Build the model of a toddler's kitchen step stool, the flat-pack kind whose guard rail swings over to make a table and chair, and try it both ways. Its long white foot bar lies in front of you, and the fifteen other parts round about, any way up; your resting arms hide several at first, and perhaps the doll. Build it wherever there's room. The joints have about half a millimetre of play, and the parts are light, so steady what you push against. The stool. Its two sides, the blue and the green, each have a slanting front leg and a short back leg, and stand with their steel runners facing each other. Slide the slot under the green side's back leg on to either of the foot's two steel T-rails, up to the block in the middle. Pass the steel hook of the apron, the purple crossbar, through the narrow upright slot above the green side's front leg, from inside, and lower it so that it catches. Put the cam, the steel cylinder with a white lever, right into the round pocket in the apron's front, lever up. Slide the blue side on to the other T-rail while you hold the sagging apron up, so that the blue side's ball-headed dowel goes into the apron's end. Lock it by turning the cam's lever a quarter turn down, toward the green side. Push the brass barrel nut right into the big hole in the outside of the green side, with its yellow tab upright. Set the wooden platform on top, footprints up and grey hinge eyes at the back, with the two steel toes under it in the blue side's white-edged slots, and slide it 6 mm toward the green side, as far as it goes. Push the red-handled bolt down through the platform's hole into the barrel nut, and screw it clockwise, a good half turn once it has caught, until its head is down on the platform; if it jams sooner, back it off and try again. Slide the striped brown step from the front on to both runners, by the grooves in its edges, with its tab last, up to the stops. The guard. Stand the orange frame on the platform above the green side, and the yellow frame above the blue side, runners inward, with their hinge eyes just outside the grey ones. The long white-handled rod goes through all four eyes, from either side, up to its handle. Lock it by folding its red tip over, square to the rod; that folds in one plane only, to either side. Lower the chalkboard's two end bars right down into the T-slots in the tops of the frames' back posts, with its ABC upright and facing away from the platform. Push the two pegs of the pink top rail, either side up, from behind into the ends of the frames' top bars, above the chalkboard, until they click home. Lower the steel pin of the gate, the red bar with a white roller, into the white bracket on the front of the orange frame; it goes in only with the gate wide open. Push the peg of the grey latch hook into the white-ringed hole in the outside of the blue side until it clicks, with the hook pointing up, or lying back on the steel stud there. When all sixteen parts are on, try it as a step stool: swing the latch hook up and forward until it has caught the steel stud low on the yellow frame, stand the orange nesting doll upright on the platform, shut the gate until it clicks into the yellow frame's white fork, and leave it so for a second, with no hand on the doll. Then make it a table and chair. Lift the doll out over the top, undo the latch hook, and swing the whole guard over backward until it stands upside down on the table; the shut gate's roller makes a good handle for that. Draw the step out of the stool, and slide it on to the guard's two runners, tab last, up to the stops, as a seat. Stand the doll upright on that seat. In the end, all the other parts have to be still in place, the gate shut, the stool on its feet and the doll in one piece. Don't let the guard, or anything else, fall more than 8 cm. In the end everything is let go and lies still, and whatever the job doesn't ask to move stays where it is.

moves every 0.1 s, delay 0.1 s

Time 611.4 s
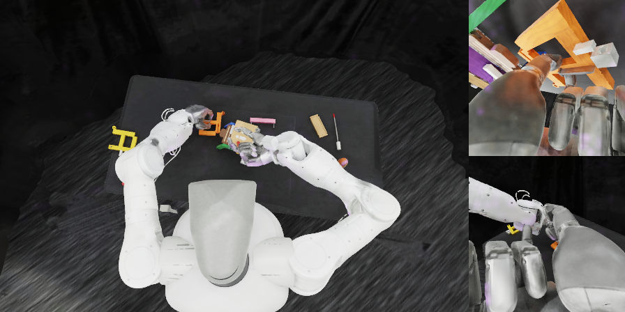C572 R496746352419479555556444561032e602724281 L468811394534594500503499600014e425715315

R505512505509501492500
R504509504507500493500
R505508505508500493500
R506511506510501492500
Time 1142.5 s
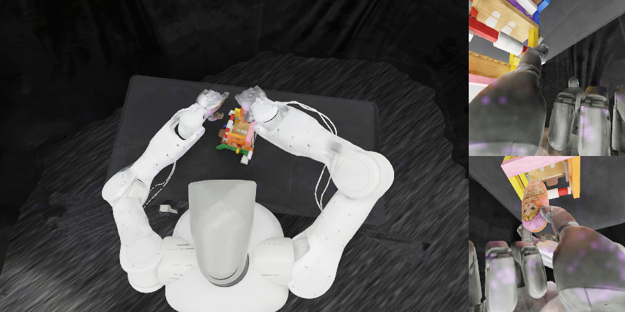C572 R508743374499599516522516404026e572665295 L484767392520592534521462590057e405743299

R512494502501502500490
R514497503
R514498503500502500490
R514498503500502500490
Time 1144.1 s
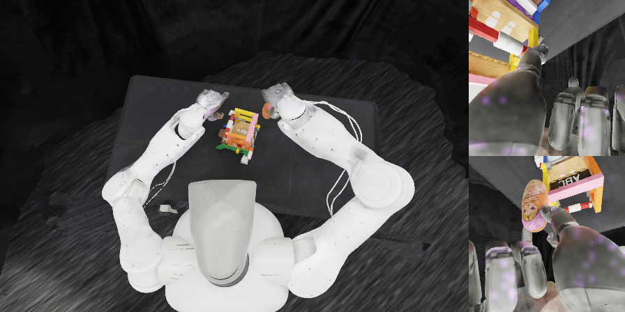C572 R529742378501598518512518402026e582666288 L484767392520592534521462590057e405743299

R508502501
R508503501501501500490
R511505502501502499490
R513507503
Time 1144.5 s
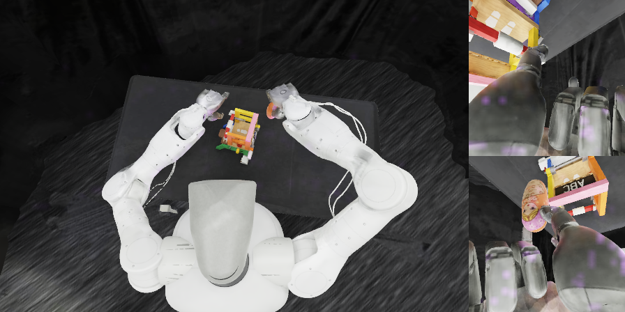C572 R533743378500598518510518402026e584667287 L484767392520592534521462590057e405743299

R513507503500502500490
R513506502
R513506502500502500490
R513507502
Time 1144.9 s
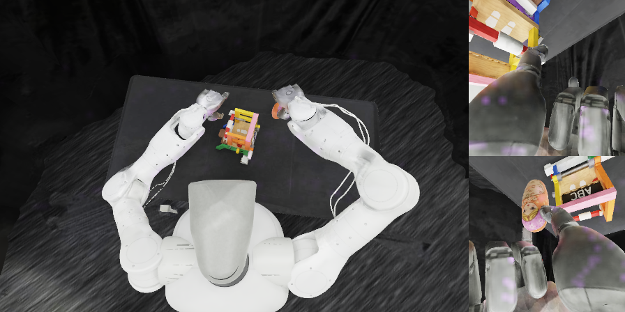C572 R539746379501598518507518402026e586668287 L484767392520592534521462590057e405743299

R513507503501502500490
R508504502
R508505501
R510507502500502500490
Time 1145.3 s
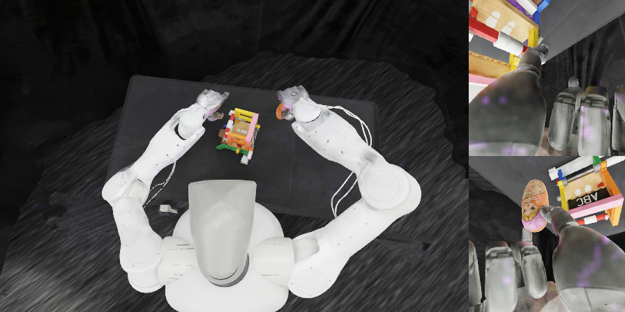C572 R543748380501598519505519402026e587669287 L484767392520592534521462590057e405743299

R512509502
R512509502500502500490
R512509502
R512508502500502500490
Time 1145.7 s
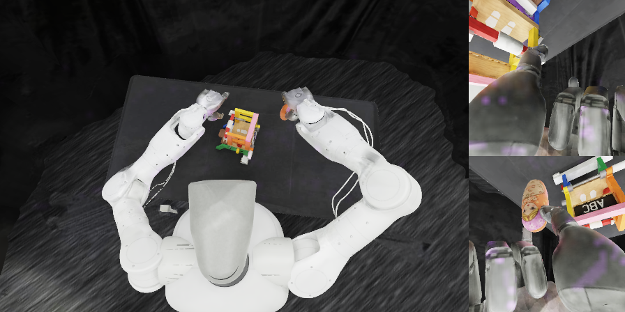C572 R548752380502598519503519402026e589671287 L484767392520592534521462590057e405743299

R511509502
R512509502501502500490
R508506501
R507506501
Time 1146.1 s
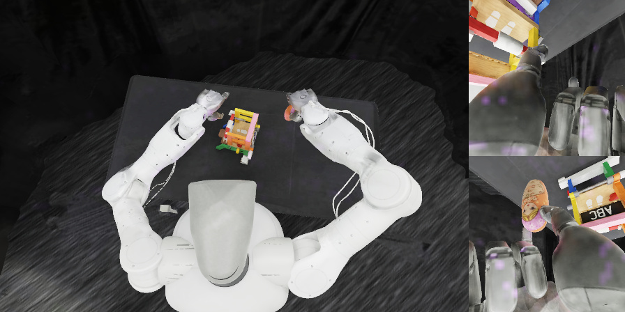C572 R552755381502598520500520402026e590673287 L484767392520592534521462590057e405743299

R509508502500501500490
R511510502
R510510502500502500490
R510511501
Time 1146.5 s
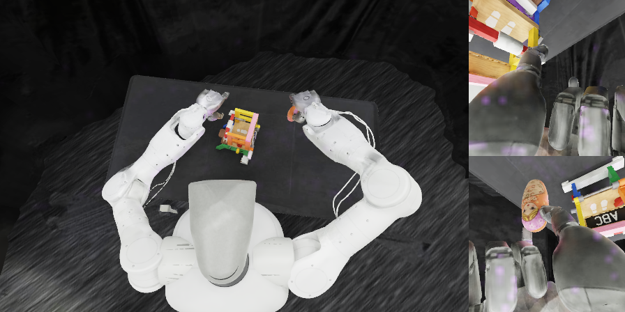C572 R556758381502598520499520402026e591674287 L484767392520592534521462590057e405743299

R511510501
R511510502500502500490
R510510502
R507507501
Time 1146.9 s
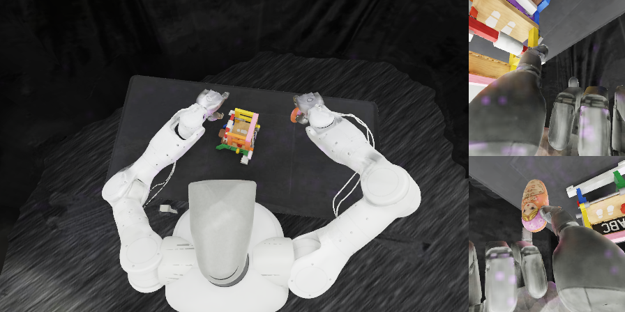C572 R560763382503598520496520402026e592677288 L484767392520592534521462590057e405743299

R506507501
R508510501501501500490
R510511501500502500490
R510511502
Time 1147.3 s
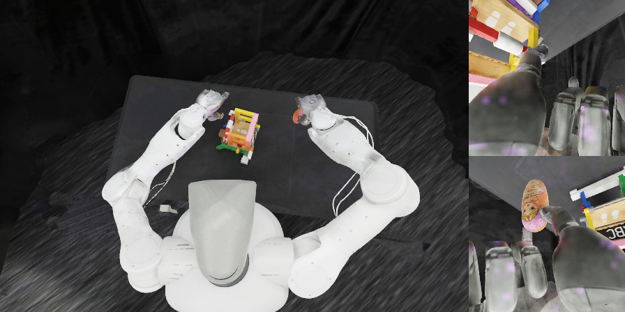C572 R563766382503598520495520402026e592679289 L484767392520592534521462590057e405743299

R509511502500501500490
R509511501501502500490
R510511501
R510512501
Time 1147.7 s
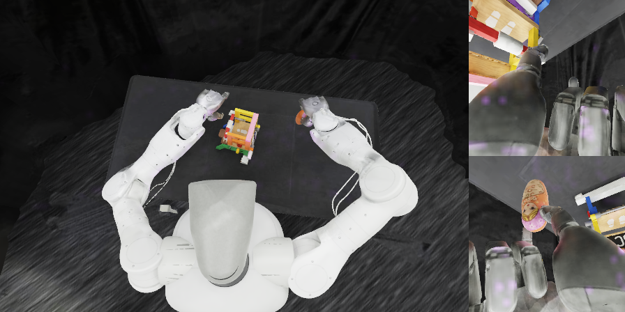C572 R567771383503598521493521402026e592681290 L484767392520592534521462590057e405743299

R506508501
R506507501500501500490
R507510501
R508512501500502500490
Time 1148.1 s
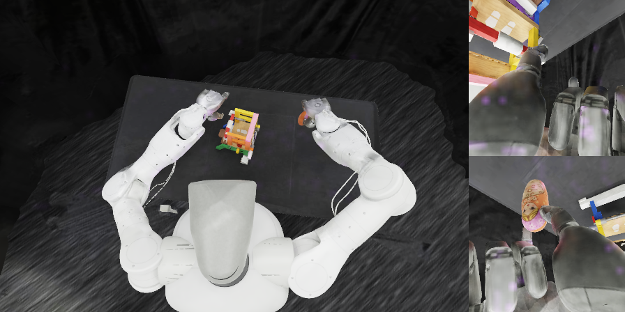C572 R570774383503598521492521403025e593683291 L484767392520592534521462590057e405743299

R508512501
R508512501
R508512501500501500490
R508512502
